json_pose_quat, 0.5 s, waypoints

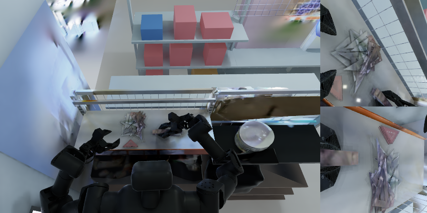R 462 -27 11, 1 77 -64, 100 -1 0, 30. L 402 237 100, 67 -43 -60, -63 -76 -16, 66. Camera -103 -50 1154, 56 1 -83, 0 -100 -2
{"right": {"position": [0.462, -0.027, 0.011], "rotation": [0.298, -0.642, -0.638, -0.303], "gripper": 0.030}, "left": {"position": [0.402, 0.237, 0.100], "rotation": [0.080, 0.830, -0.336, 0.438], "gripper": 0.066}}

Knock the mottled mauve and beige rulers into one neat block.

{"right": {"position": [0.462, -0.063, 0.005], "rotation": [0.296, -0.643, -0.639, -0.302], "gripper": 0.072}, "left": {"position": [0.424, 0.175, 0.101], "rotation": [0.070, 0.814, -0.478, 0.321], "gripper": 0.044}}
